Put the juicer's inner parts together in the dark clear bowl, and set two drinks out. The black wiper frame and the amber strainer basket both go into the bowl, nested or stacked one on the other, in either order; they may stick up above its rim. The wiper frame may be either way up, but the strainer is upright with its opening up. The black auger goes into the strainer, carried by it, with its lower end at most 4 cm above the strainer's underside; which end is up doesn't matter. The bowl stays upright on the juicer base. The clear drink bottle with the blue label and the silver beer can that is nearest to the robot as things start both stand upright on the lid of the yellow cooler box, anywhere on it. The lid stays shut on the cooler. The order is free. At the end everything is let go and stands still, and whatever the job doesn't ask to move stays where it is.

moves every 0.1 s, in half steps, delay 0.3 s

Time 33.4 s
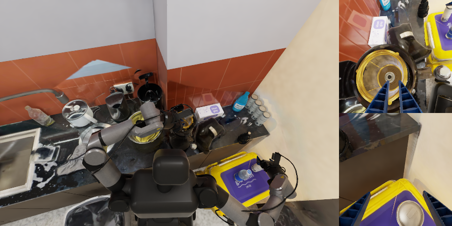C558 R671782331516566573598501478083e608729240 L521700359556575535534517408014e425659308

R460452542500488498500 L437504494
R460452542500488498500 L437504494
R458452542502490500500 L437506494
R458450542502488500500 L437504492
R458452540500488498500 L439504492
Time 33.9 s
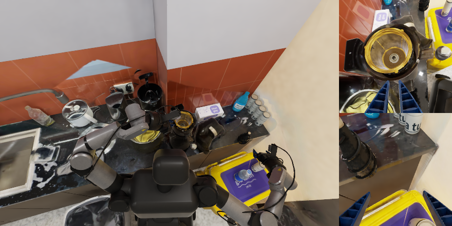C558 R661770341509565575599501487083e610723242 L506700357557575535534517408014e412663304

R462454540502490498500e508470515 L445504493
R474470527500492498500 L463504496
R482478518500496500500 L470504497
R480478518500496500500 L471504495
R480476520500494500500 L474504497
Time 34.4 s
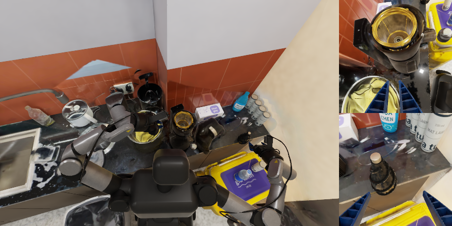C558 R651759351503565576600500496083e612718245 L491700356556575535534517408014e401667300

R483480516 L480504496
R489484513502496500500 L483504496
R491488511 L488502497
R491490509 L490502497
R493490507 L490502497
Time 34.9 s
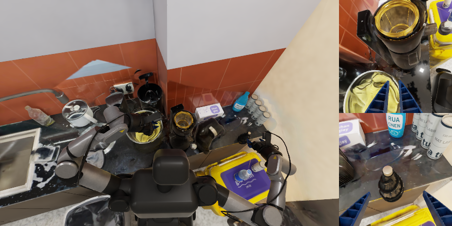C558 R647755355500565576600501499083e613715247 L485701355556575535534517408014e397670298

R493490507 L490502497
R493490507500498500500 L492504497
R493490507 L492504497
R497494506 L494502499
R498496504 L496502498
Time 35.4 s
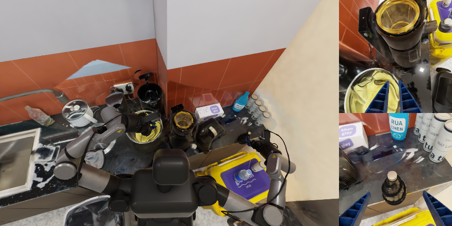C558 R645753357500564577600501500083e613714247 L483700355556575535534517408014e395671297

hold
hold
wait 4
R498514520500498500476
R497528534500498500476
R494532537500498500484
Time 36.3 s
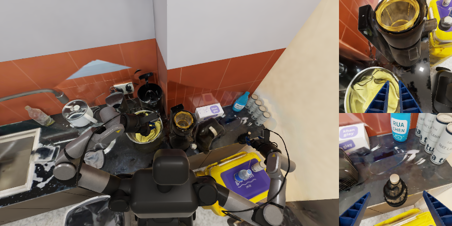C558 R645752358499564577600500501083e613714249 L482701355556575534534517407014e395671296

R498518520
R500516516
R500516518
R498518518
R500514516
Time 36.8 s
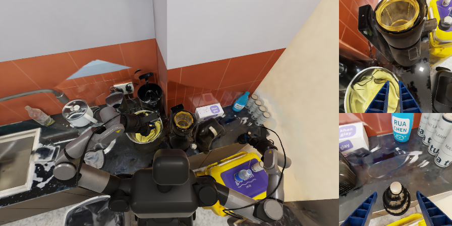C558 R644757364498564577600501502063e615714253 L482701355556575534534517407014e395671296

R499510512
R499508510
R501508510
R501508510
R499508508
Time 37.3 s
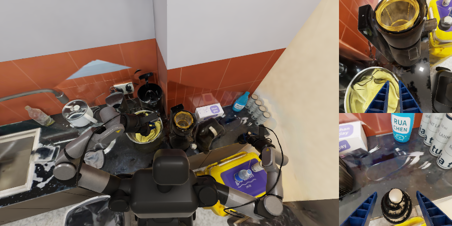C558 R644760368498564577600501502063e616713256 L482701355556575534534517407014e395671296

R499508508
R500504504
hold
hold
hold
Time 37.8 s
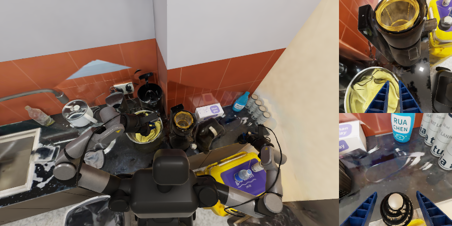C558 R644761370498564577600501502063e616713258 L482701355556575534534517407014e395671296

hold
R500502500500500500460
R500502500500500500460
R500500500500500500460
R500500500500500500469
R500500500500500500473
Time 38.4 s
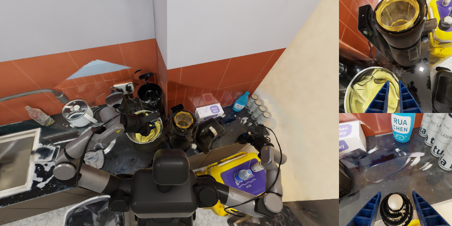C558 R644762370498564577600501502041e616713258 L482701355556575534534517407014e395671296

R500500500500500500473
R500500500500500500473
R500484500
R500470500
R500458502
R500460502
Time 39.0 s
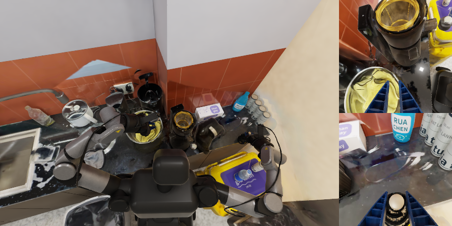C558 R644761370498564576600501502028e616713258 L482701355556575534534517407014e395671296

R502474502
R502490502
hold
hold
hold
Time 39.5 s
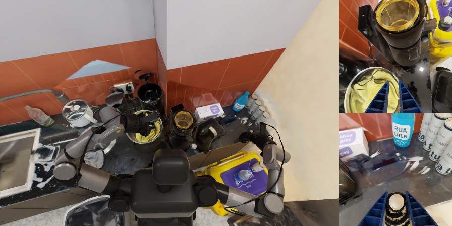C558 R644754370498564577600501502028e616711258 L482701355556575534534517407014e395671296

R482468502500498500490
R462438502500494500490
R434418506502490498490
R420418504502490498490
R412420503502488498490
R414422502502488498490
R412422505500488498490
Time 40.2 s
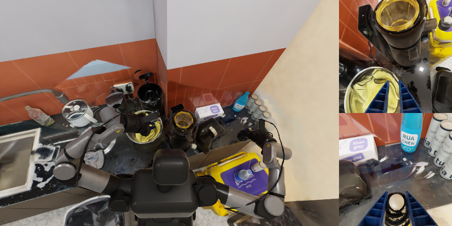C558 R635743370495565576600501505028e616709257 L482701355556575534534517407014e395671296

R410420505502488498490
R412418505502490498490
R414416502502490498490
R414412504502488498490
R416412504502488500490
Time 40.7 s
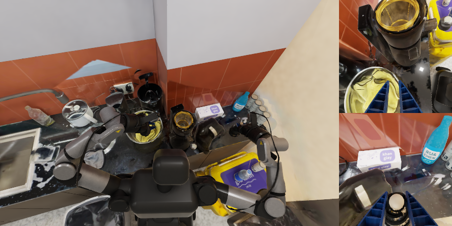C558 R613724371488565575599501514028e616704260 L482701355556575534534517407014e395671296

R416410506504488500490
R418410504504488500490
R414410504502488500490
R412412505502488500490
R408418503502488500490
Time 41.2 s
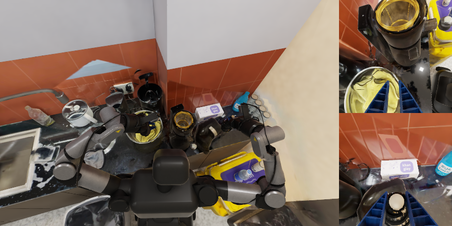C558 R592704371482565574597501523028e616697271 L482701355556575534534517407014e395671296

R406424503502490500490
R416440502504490500490
R428450499502492498490
R434458498502494500490
R456472498
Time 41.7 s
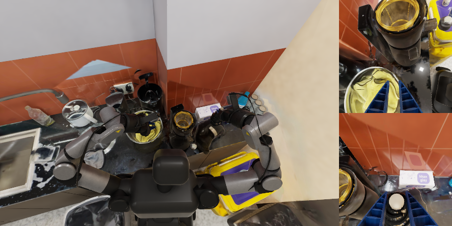C558 R570685372475565572595501532028e611687287 L482701355556575534534517407014e395671296

R456478498502496500490
R444476501500494500490
R428470499500492500490
R454478501
R452484499502496500490
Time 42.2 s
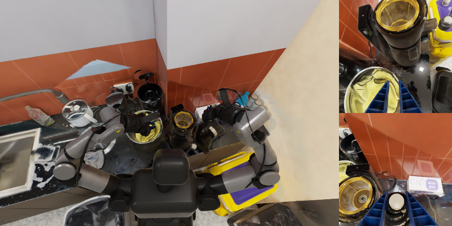C558 R556677372472565571593500536028e605679291 L482701355556575534534517407014e395671296

R440484500500494500490
R424482499502492498490e462460502
R452486501e475470490
R456494500502498500490
R440500500500496502490
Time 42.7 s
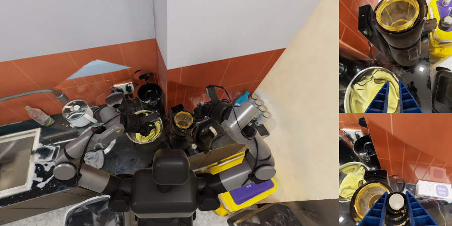C558 R541673372468565569591500541028e598672295 L482701355556575534534517407014e395671296

R424506499500492500490
R440524500500492498490
R456544498500494498490e499498494
R480564498e517510486
R498572498
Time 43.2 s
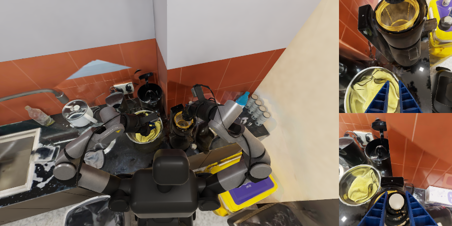C558 R526673372465564568589501545028e592667296 L482701355556575534534517407014e395671296

R504568500
R502542500
R504534500
R502534502
R502538502
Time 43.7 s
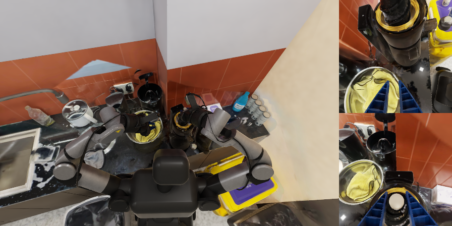C558 R522687372464565568588500547028e596669295 L482701355556575534534517407014e395671296

R502530500
R502524500
R502518500
R502516502
R502512502
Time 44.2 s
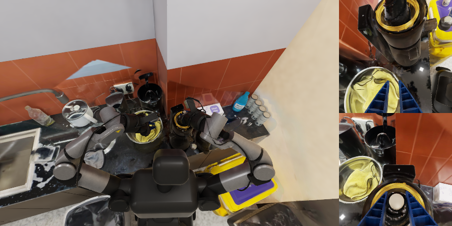C558 R522695372464565568588500547028e598672294 L482701355556575534534517407014e395671296

R502512500
R500512500
R500512500
R502508502
R502506502
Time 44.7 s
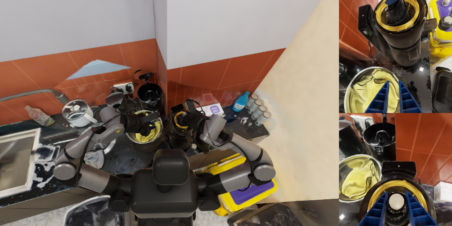C558 R522699372464565568588500547028e599673294 L482701355556575534534517407014e395671296

R502506500
R502504500
R502504500
R502504500
R502504500
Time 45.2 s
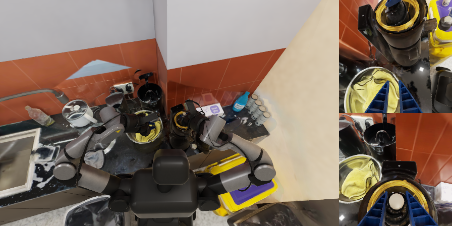C558 R522699372464564568588500547029e600673294 L482701355556575534534517407014e395671296

R502504500
R502504500
R502504500500500500532
R502504500500500500532
R502502500498500500528
R500494500500500500510
R510466483
R521438464
R534422456
R542426456
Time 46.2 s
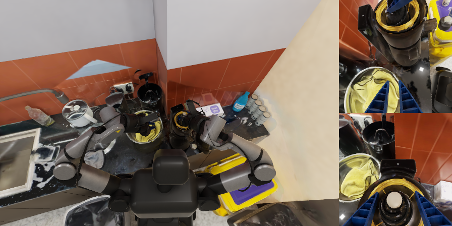C558 R523700372465565567589500546058e600674293 L482701355556575534534517407014e395671296

R542434458
R538440462
R522464478
R505484491
hold
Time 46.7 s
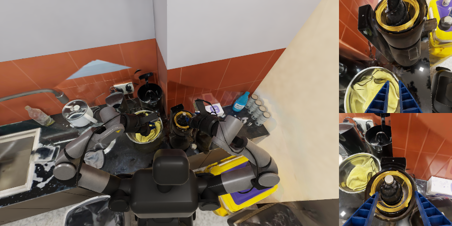C558 R532684361465565567589500546058e602674289 L482701355556575534534517407014e395671296

hold
hold
hold
hold
hold
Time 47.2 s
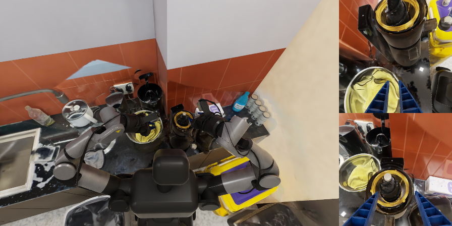C558 R534681360465565568589500546058e603674288 L482701355556575534534517407014e395671296

hold
hold
hold
hold
hold
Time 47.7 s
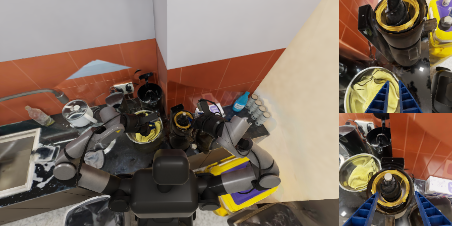C558 R534681359464565568588500547058e603674288 L482701355556575534534517407014e395671296

hold
hold
hold
hold
hold
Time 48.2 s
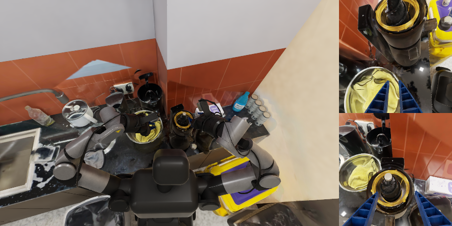C558 R534681359464565568588500547058e603674288 L482701355556575534534517407014e395671296

done
